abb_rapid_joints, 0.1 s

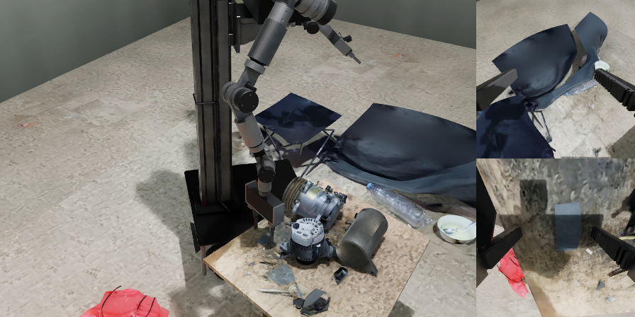R joints 57 -73 -97 -55 27 21 -34, -34 -409 23, 1 -1 -100, 40 -92 1, 83. L joints -78 -88 103 -100 17 43 -20, 585 399 285, 73 2 -68, 1 -100 -3, 92. Torso joints 666. Base. Camera -391 -1744 1281, 16 81 -56, 98 -19 0
T_ROB_R: MoveAbsJ [56.7,-73.3,-96.7,-55.0,27.0,21.1,-34.2], vmax, fine, tool0;
T_ROB_R: g_MoveTo 82.9;
T_ROB_L: MoveAbsJ [-78.1,-88.3,103.1,-100.1,17.1,43.1,-20.1], vmax, fine, tool0;
T_ROB_L: g_MoveTo 92.0;
Set_torso [665.8];
Set_base [0.0,0.0,0.0];

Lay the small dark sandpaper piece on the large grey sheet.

T_ROB_R: MoveAbsJ [57.0,-73.3,-96.9,-54.4,27.1,21.2,-34.3], vmax, fine, tool0;
T_ROB_R: g_MoveTo 82.6;
Set_base [-0.1,-0.1,0.0];
